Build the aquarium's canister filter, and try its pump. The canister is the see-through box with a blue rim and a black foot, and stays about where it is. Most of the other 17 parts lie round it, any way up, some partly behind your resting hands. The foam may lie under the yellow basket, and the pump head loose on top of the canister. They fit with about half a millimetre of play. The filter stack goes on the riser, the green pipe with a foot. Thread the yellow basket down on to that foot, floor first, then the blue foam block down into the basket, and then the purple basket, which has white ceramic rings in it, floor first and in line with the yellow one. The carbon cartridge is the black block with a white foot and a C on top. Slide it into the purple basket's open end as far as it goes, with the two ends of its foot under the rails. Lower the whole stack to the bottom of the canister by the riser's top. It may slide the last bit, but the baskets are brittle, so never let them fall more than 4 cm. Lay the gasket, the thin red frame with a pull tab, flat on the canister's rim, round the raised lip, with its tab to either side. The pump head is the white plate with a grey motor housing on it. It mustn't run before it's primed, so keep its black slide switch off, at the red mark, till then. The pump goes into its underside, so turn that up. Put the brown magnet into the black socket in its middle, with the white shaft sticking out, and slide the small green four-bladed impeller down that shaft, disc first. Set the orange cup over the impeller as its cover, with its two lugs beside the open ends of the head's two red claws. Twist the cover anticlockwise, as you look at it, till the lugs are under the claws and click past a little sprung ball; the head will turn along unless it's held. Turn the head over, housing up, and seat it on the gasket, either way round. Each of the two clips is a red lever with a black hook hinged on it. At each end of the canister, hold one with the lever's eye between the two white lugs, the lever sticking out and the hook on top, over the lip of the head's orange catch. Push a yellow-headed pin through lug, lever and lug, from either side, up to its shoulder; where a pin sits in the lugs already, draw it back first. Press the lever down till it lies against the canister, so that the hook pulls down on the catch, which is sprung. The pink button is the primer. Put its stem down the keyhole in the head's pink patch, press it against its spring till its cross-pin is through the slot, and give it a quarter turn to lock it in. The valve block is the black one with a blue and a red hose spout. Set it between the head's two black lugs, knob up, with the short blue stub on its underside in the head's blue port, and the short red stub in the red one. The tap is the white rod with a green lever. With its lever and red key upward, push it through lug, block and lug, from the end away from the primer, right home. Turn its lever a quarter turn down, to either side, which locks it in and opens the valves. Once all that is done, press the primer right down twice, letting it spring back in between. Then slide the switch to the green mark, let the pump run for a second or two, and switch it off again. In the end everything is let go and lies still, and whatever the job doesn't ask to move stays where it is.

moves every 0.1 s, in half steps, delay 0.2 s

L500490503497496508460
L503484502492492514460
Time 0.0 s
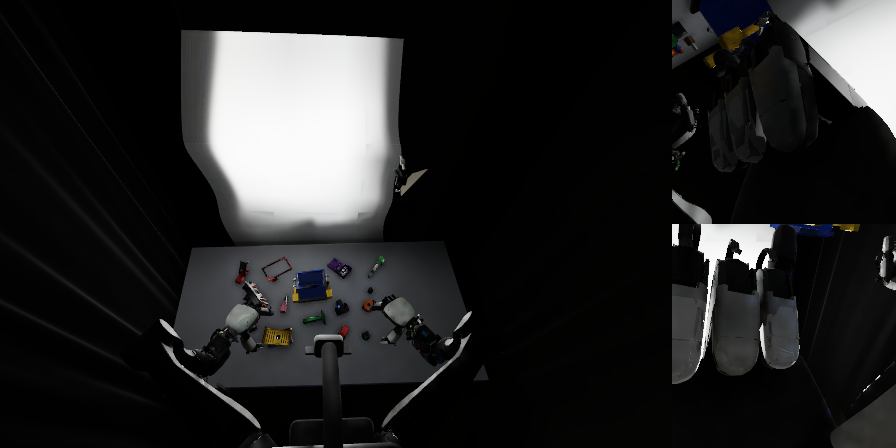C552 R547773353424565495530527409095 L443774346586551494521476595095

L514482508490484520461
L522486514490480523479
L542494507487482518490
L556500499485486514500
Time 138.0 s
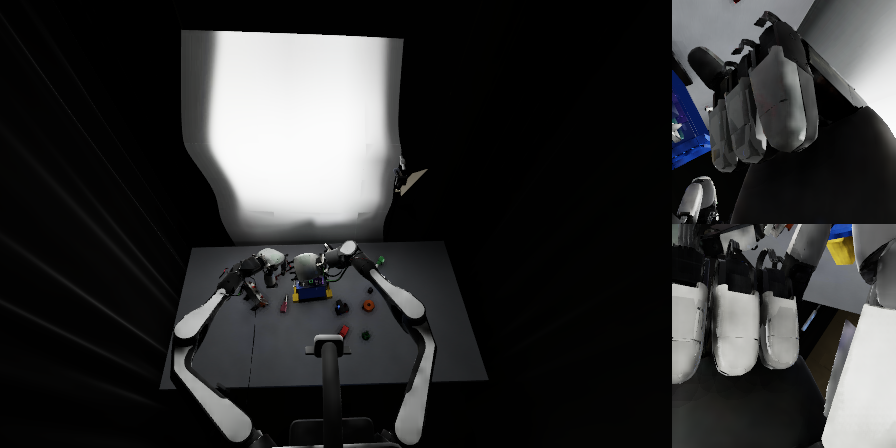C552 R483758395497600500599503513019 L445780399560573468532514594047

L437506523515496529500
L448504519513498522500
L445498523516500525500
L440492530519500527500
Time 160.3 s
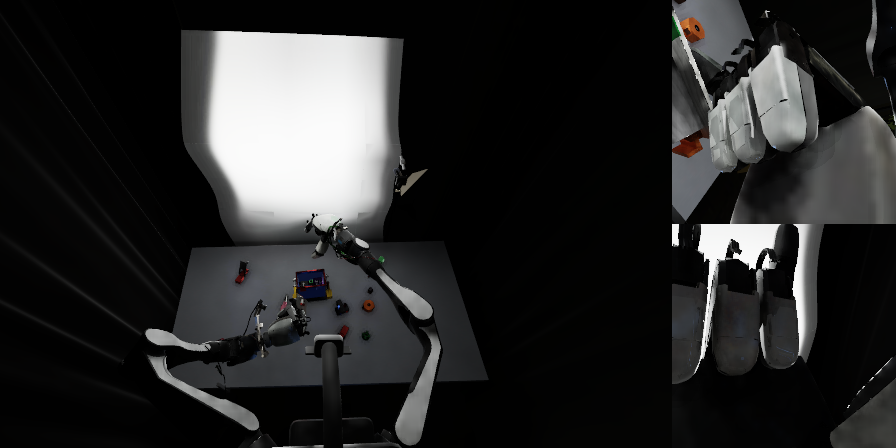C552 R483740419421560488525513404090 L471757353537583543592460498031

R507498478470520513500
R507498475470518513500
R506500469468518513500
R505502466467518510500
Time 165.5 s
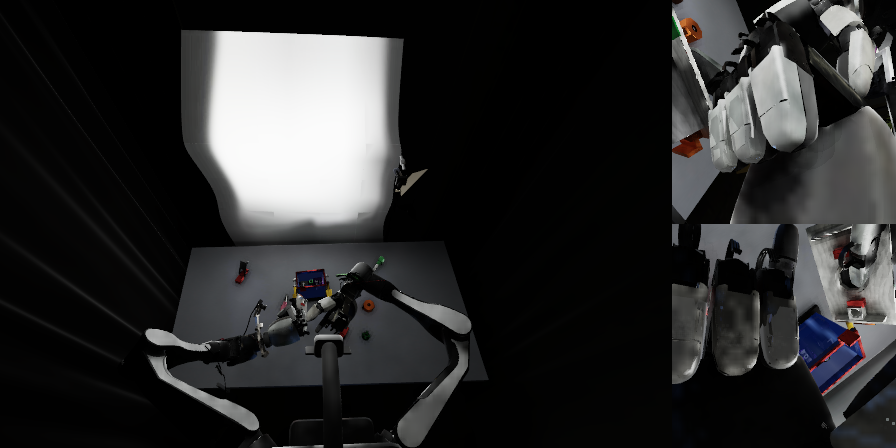C552 R490744342408524469476403496090 L471757353538582543591460497031

R470528553504500485500
R470536550502500484500
R475534539501498486500
R478542519500500490500
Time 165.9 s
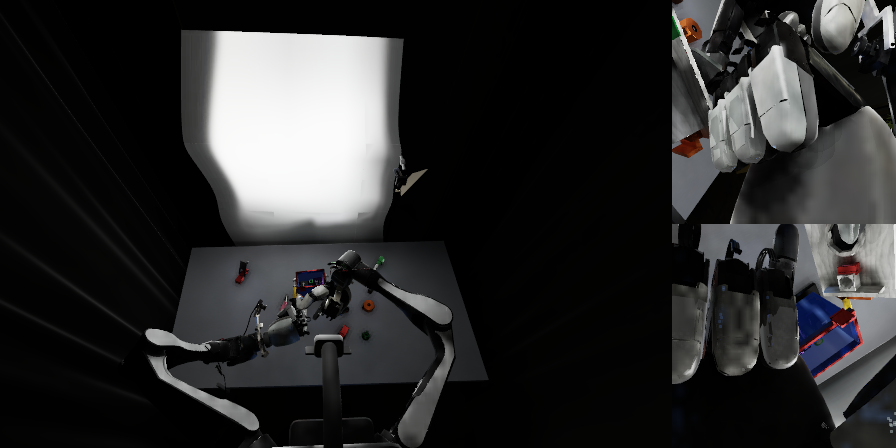C552 R486747353411534470467406492090 L471757353538582543591460497031

R484550505499500492500
R490552500499500492500
R492544501500500493500
R493534500
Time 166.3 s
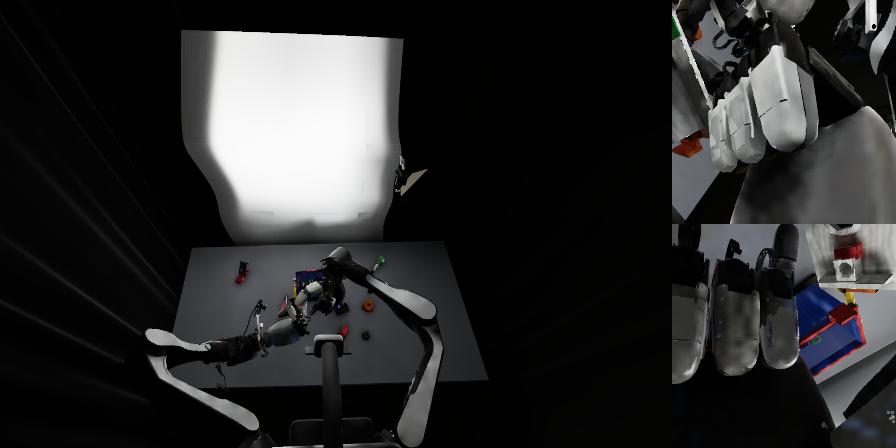C552 R482753357413540470461408491090 L471757353538582543591460497031

R491526496
R490520493
R489518492
R489518492
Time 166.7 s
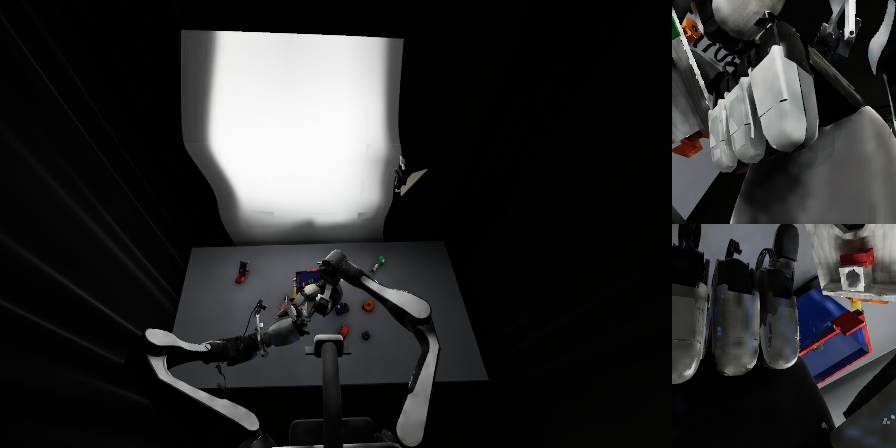C552 R480756358414541471460409491090 L471757353538582543591460497031

R489520492
R489520492
R495516494500500497460
R499514494500500497460
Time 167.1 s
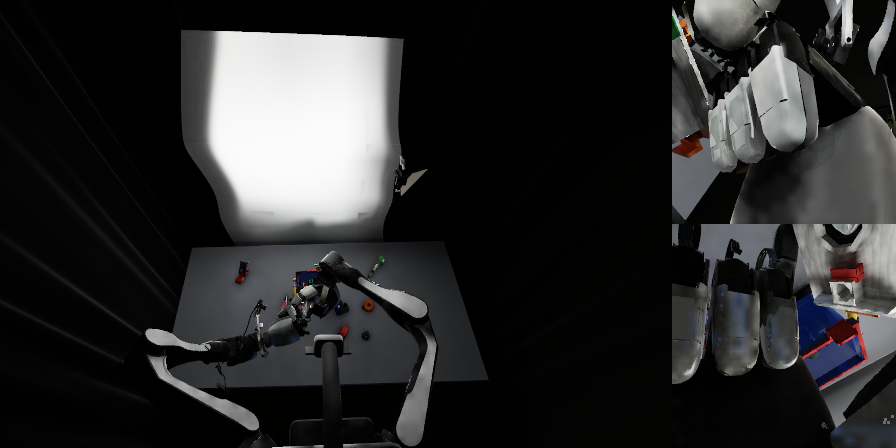C552 R478758357414541471460409491090 L471757353538582543591460497031

R501510496498498499460
R501508496497498500460
R499508494497500500460
R499506494497500500460
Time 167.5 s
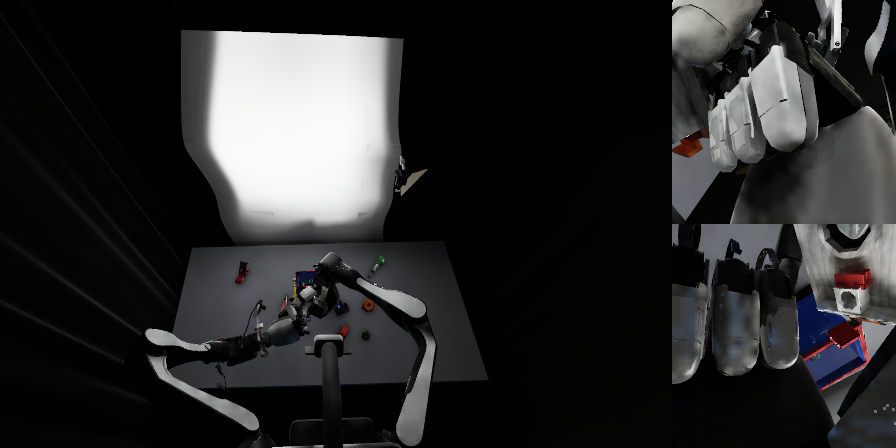C552 R478759357414542471459409490073 L471756353538581544591459497031

R500506497
R500504497
R500504497
hold
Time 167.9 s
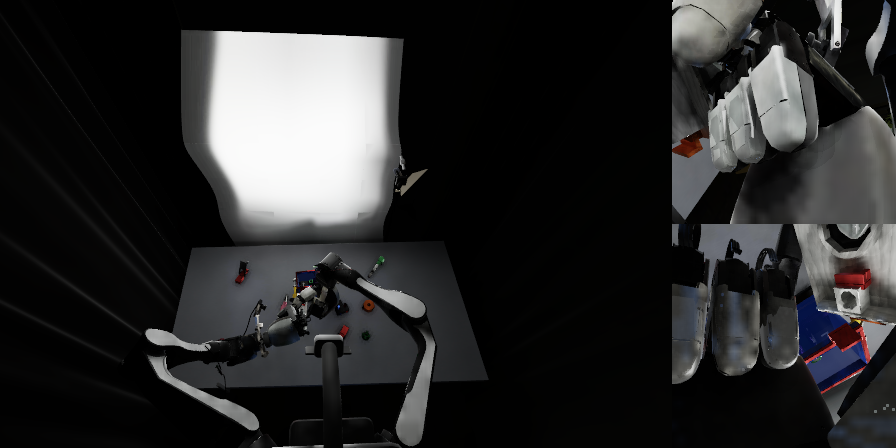C552 R478759357414542471459409491073 L471756353538582543591459497031

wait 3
L500498500501500498525
L500498500500500500525
L500498500500500500521
L500500500498500499512
L500500500498500499507
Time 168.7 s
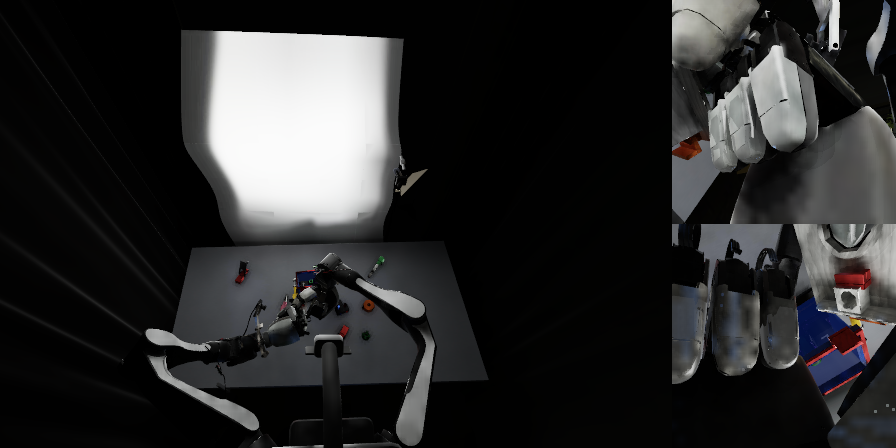C552 R477760356414542470459409491073 L471756353538582544591459497042

L500500500500500500505
hold
hold
hold
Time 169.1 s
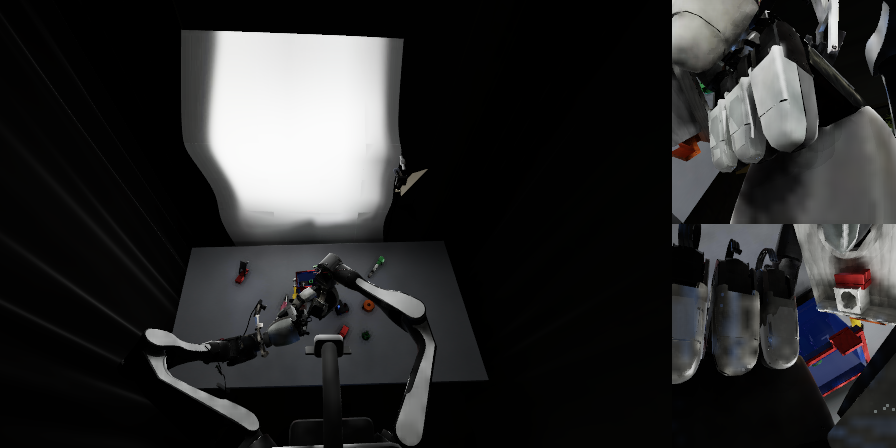C552 R477760356414542470459409491073 L471756353538582543591459497046

L494486491
L487470480
L476448472
L470436467
L477454480
L488478493
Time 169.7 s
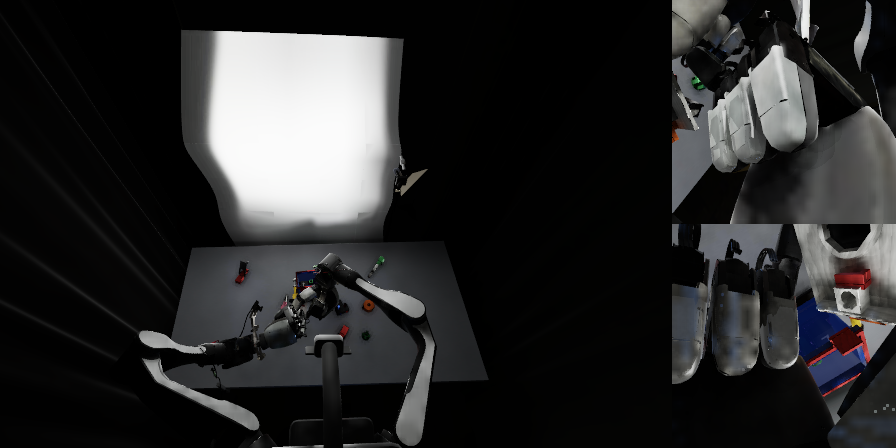C552 R477760356414542470459409491073 L469750349539582543591459497046

L497498498
hold
hold
hold
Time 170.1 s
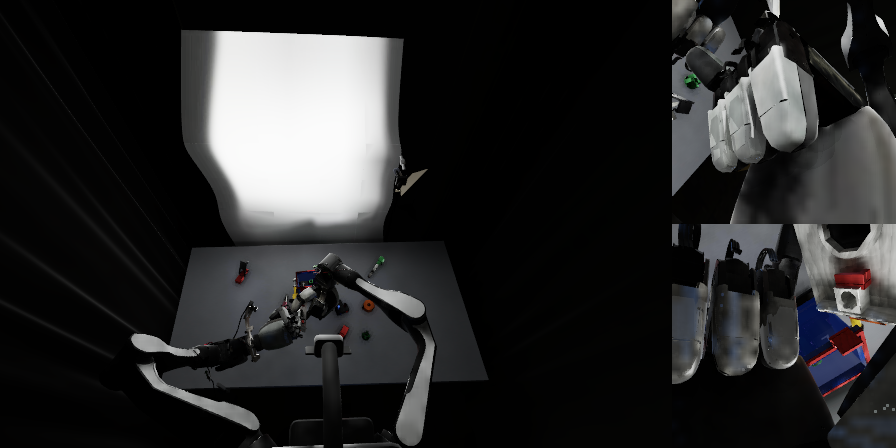C552 R477760356414542470459409491073 L467746348538581544591459497046

hold
L488504503492494497500
L478508506486488492500
L467512507478484489500
L461516505474480485500
L456516505472478487500
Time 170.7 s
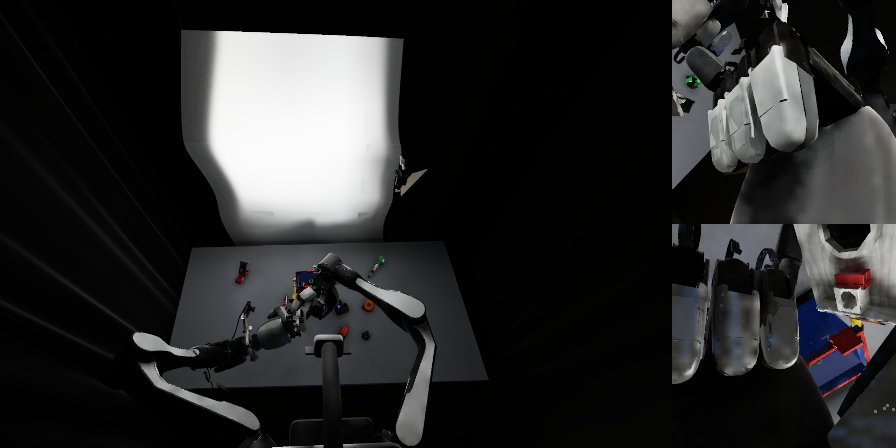C552 R477760356414542470459409491073 L464748347540584538589455506046

L456516505471478485500
R500492500505492496490 L457514507474480485500
R500486500509484494490 L457514507474478485500
R497480498514476491490 L455514506472478487500
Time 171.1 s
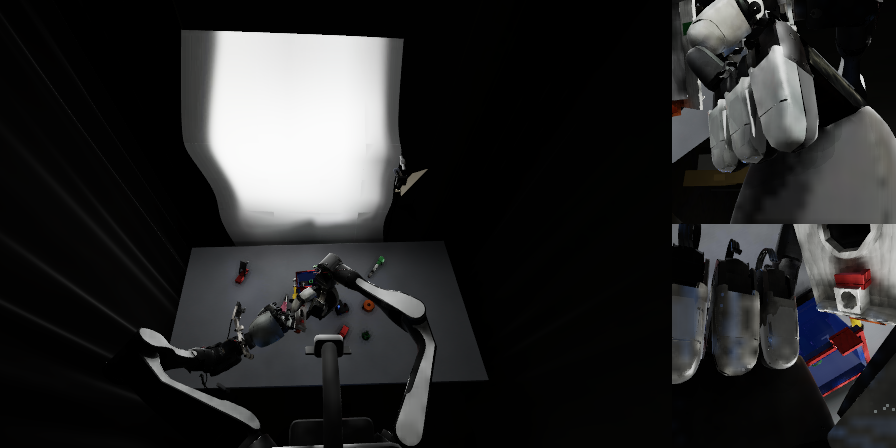C552 R478760356414542470459409491073 L457751347544586527583450525046

R490472497519470492490 L455514506472478487500
R488476499520468490490 L454514508472478487500
R492480501520468490490 L454516508472478487500
R493486500520470490490 L452516507474478488500
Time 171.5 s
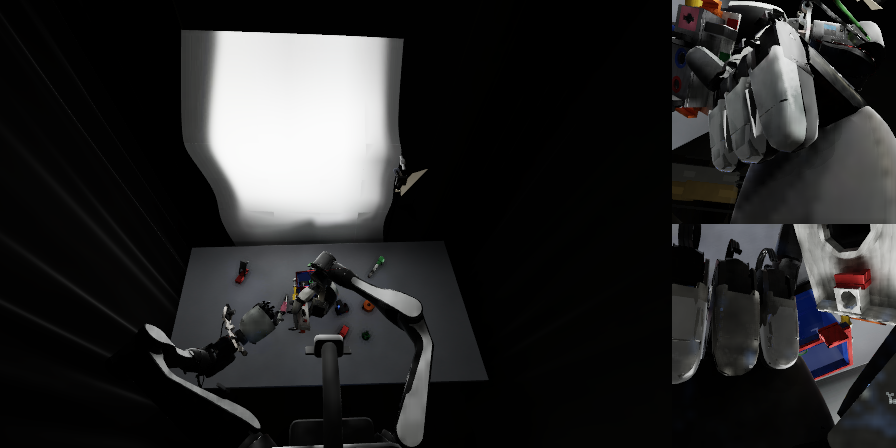C552 R479758356424552461455414475073 L450754348550585516572449546046

R494490501521470489490 L452516507474478488500
R497494500521468489490 L455516506472480487500
R497496500520468490490 L454516508472480487500
R497498500518468489490 L452516507474478488500
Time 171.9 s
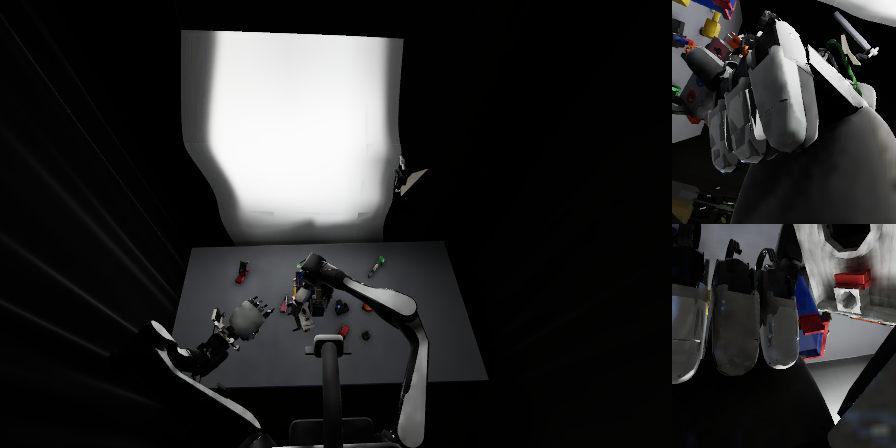C552 R480757357437563454455423455073 L442757348558582506559453566046

R497498500518468489490 L452516507473478489500
R497500500520468490490 L454516508473478489500
R498502499521468489490 L453516509474478488500
R500504500520468487490 L452516507472478487500
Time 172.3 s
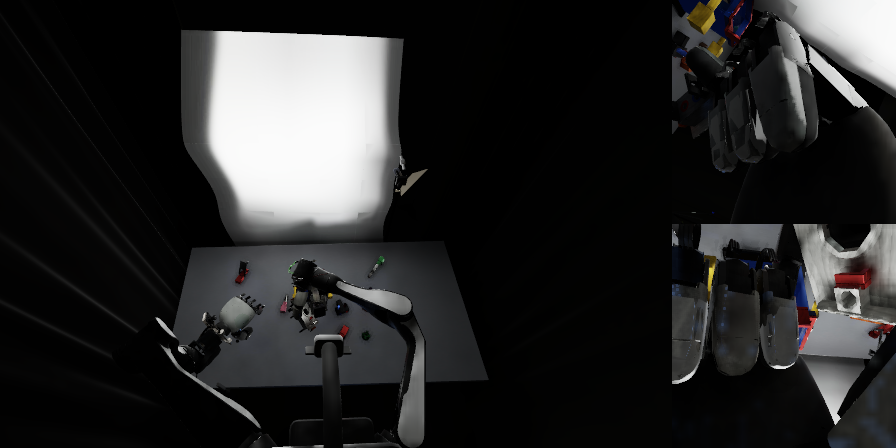C552 R481758357456575451461435435073 L433761349567575498542464583046

R500504500518468489490 L452518507471480488500
R501506498518468489490 L469512504484488495500
R501506498520468487490 L484506505496496502500
R502508497518468486490
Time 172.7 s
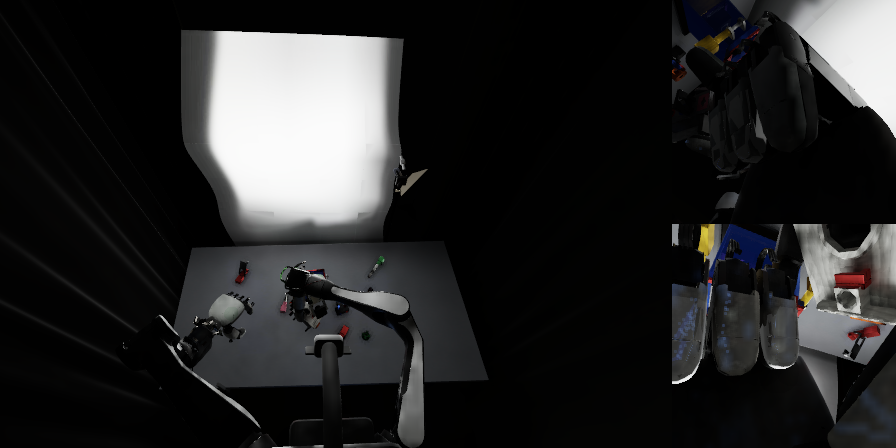C552 R482758358471584454470446421073 L426763349573568495530476592046

R504510495517468488490
R505512496517468488490
R508512499520468487490
R510512500520468487490
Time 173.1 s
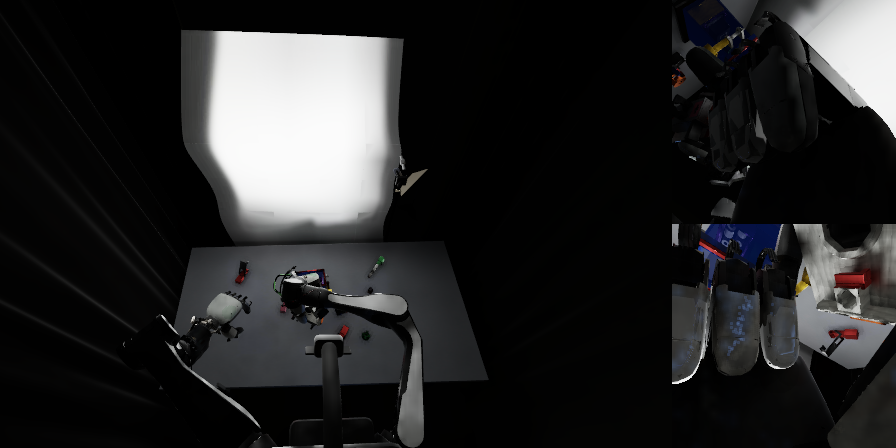C552 R483759359488591461484459410073 L425764350573569495529477593046

R507512498517468488490
R508512499518468486490
R508510499518468486490
R507512498518468486490
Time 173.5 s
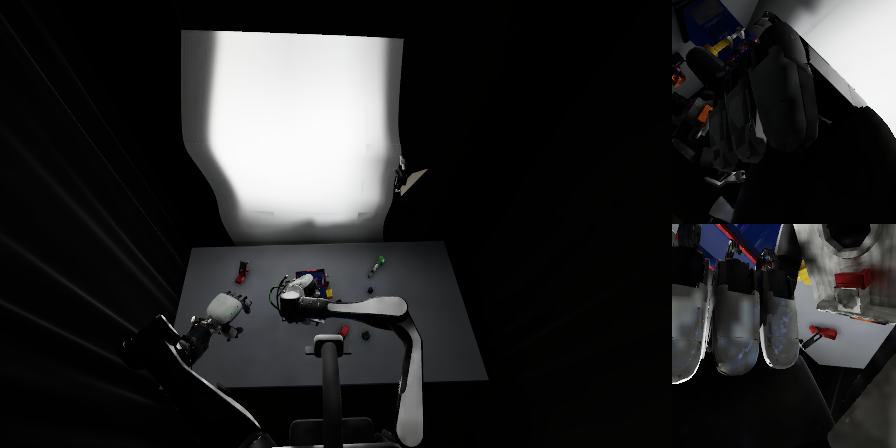C552 R484760360503596473501473404073 L425764350573569495529476593046

R507514498517468488490
R507522498517468488490
R507528498518470486490
R504540495518470486490
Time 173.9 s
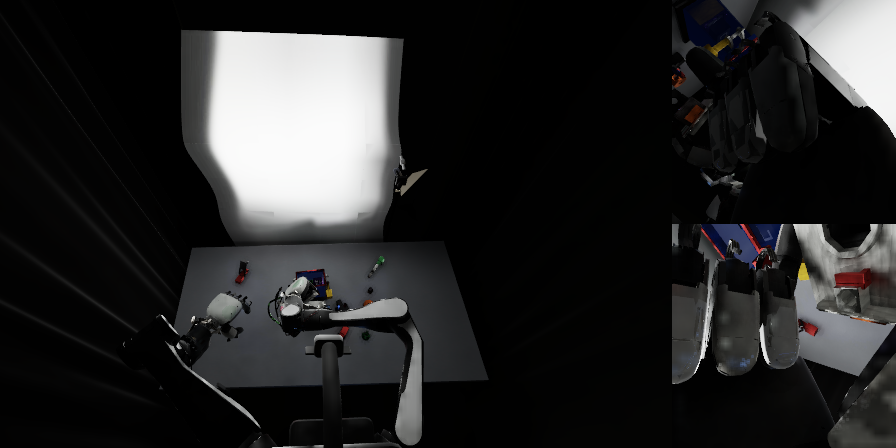C552 R485761361516598488520485403073 L425764350573569495529476593046

R500550490515468486490
R498558489512470487490
R501556488511474488490
R502546491509480492490
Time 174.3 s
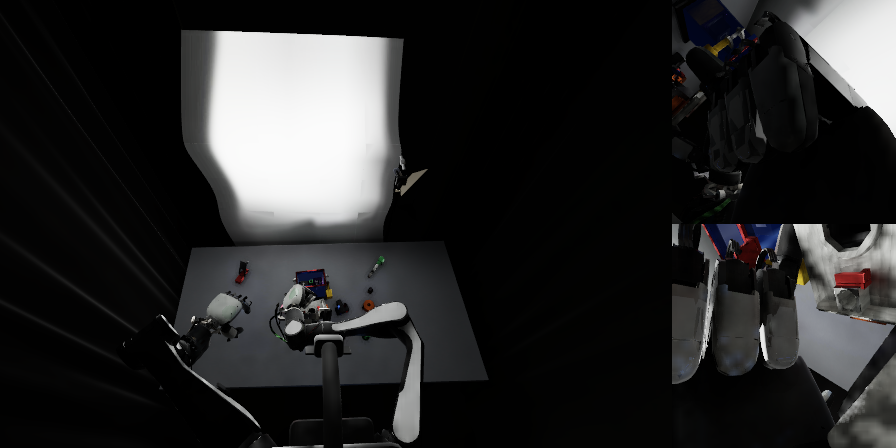C552 R485767361525597505538495408073 L425764350573569495529476593046

R502538491504488495490
R501530496502494497490
R501524498
R500522500
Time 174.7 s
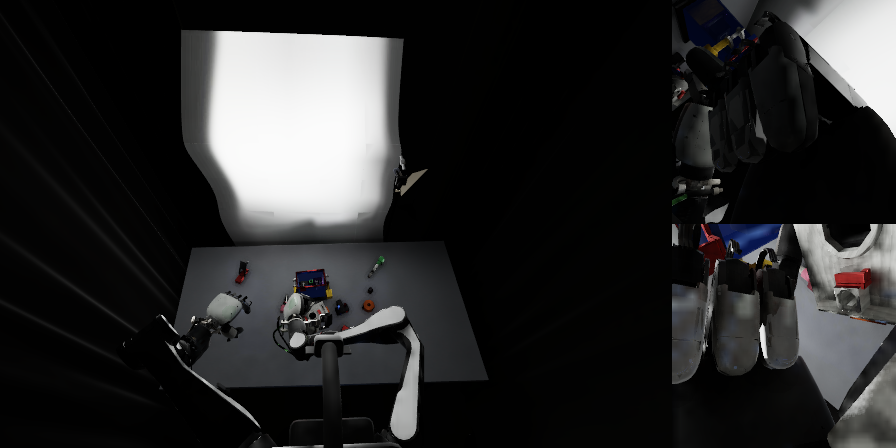C552 R485776360529595513548498412073 L425764350573569495529476593046

R500520500501498498490
R500520500
R501520498
R501516498501498498490
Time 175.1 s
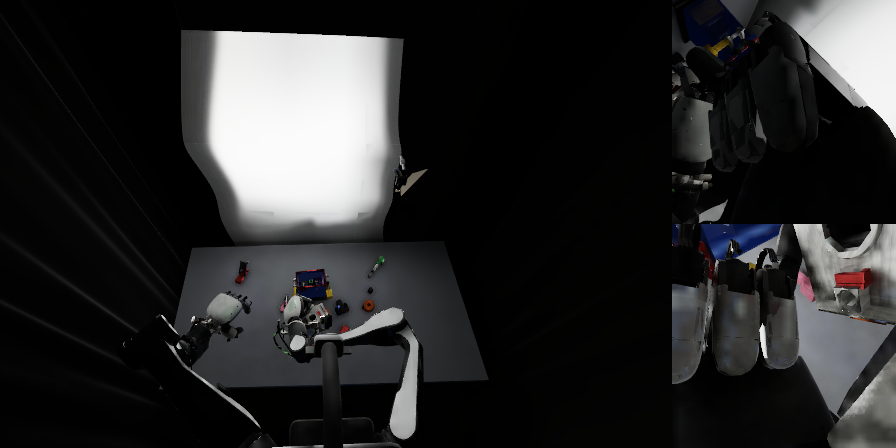C552 R485779360529595514549498413073 L425764350573569495529476593046

R501508498
R501504498
hold
hold
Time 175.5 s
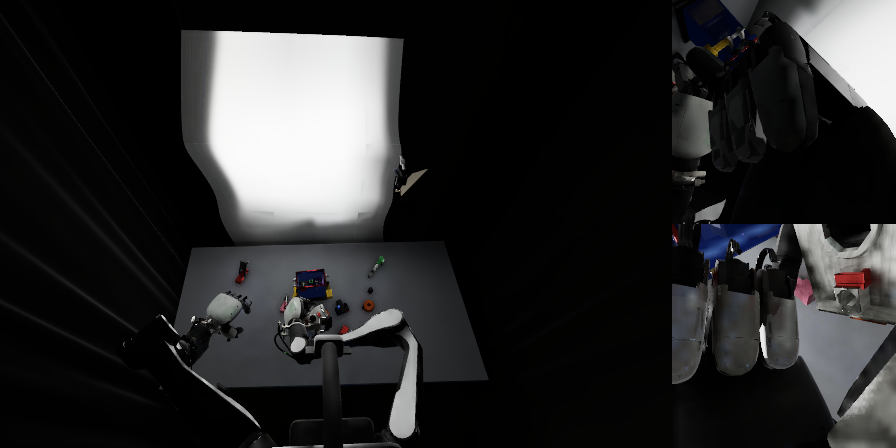C552 R485780360529595515549498413073 L425764350573569495529476593046

hold
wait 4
R500506500
R500512500
R501512498
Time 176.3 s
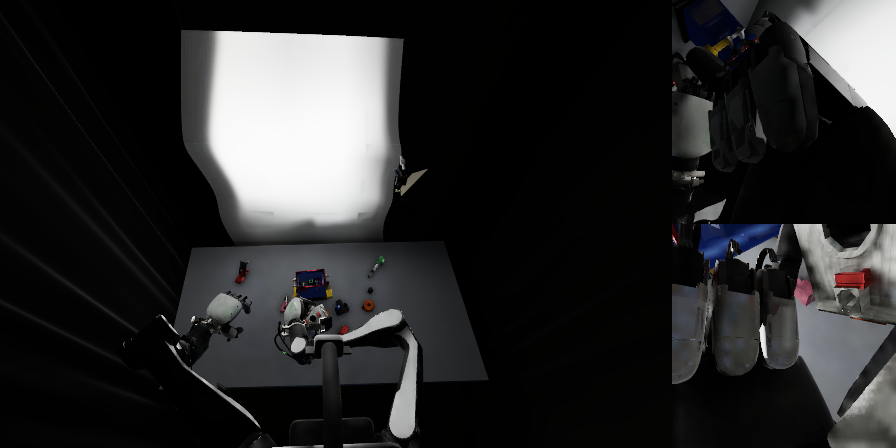C552 R485781360529594515549499413073 L425764350573569495529476593046

R501514498
R500514500
R500514500
R500508500
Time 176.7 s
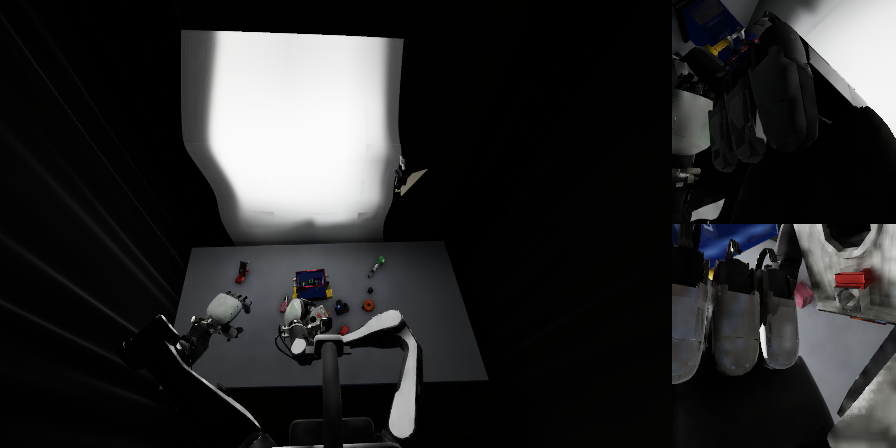C552 R486783360530594515550499413073 L425764350573569495529476593046

hold
hold
hold
R500502500500500500523
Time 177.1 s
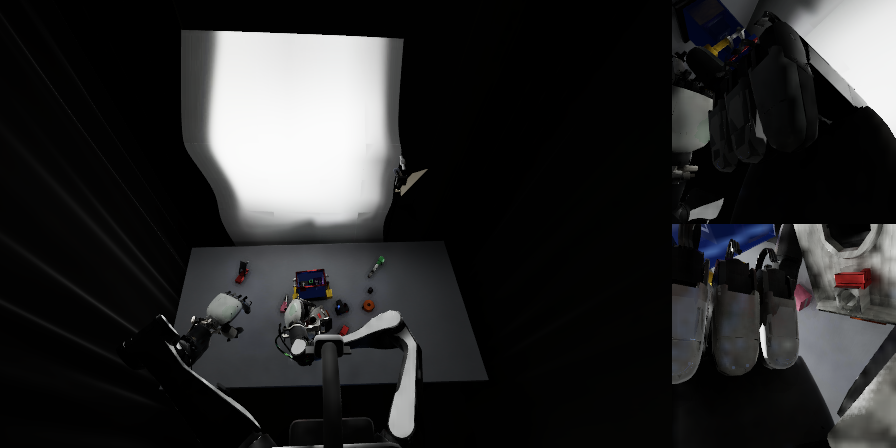C552 R486784360530594516550499413073 L425764350573569495529476593046

R500502500500500500523
R501502498500500500519
R501502498500500500511
R498500499500500500507
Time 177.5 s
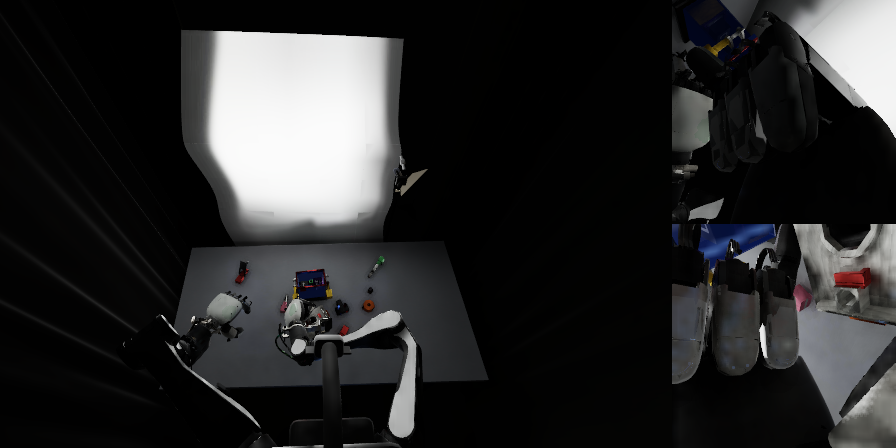C552 R486784360530594516550499413082 L425764350573569495529476593046

R500498500500500500506
R498498499500500500505
hold
hold
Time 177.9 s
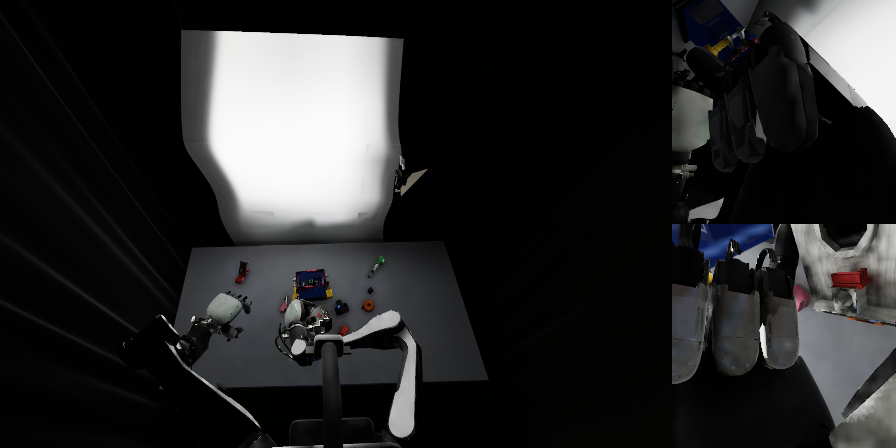C552 R486784360530594515550499413086 L425764350573569495529476593046

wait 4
R497476500 L501494498506504505540
R494454501 L502490497514510511540
R489428502 L505488496519512512538
R484414505505500504500 L507486498520514513524
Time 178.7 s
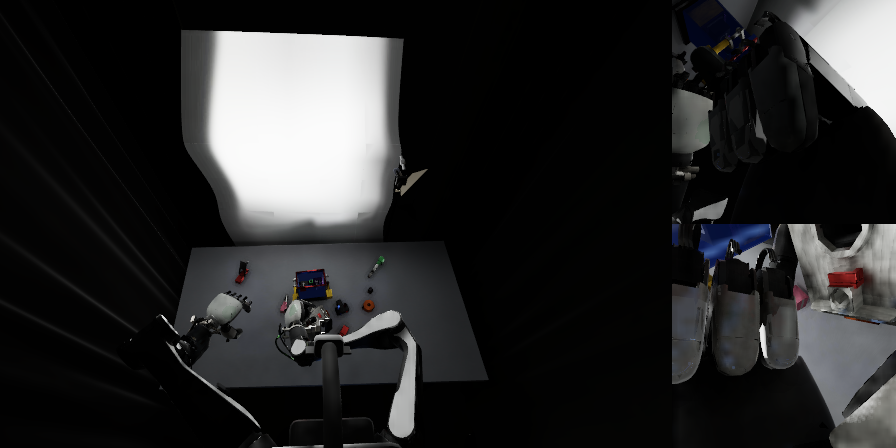C552 R486783359531594514550497413087 L425763350570571496531475591061

R485420506506500505500 L506488499519512512516
R489424504505498506506 L511490498520512510510
R494420505506496509506 L517490498520512510507
R495424506506498509506 L518492496517510508505
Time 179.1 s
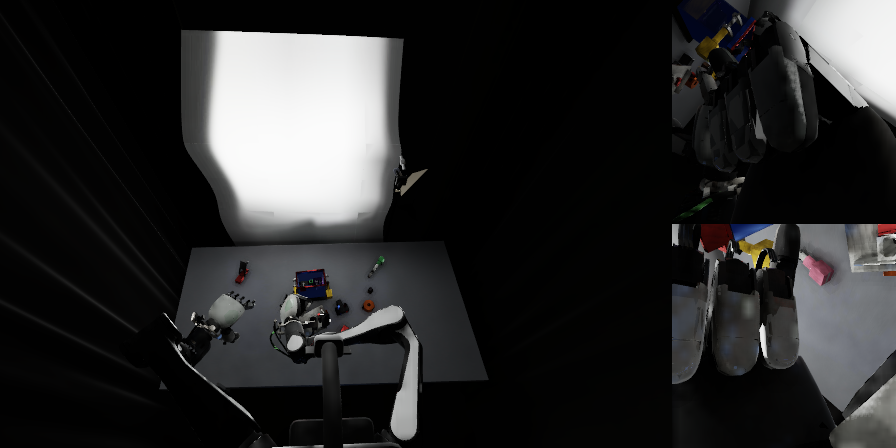C552 R483770359529594516551499414087 L425761350563578500542466584087

R504430521505496514505 L529496495519514512500
R511434531501494518500 L538498496525516517500
R526452555500496520500 L548500493525516514500
R540470573498500519500 L547502491522516511500
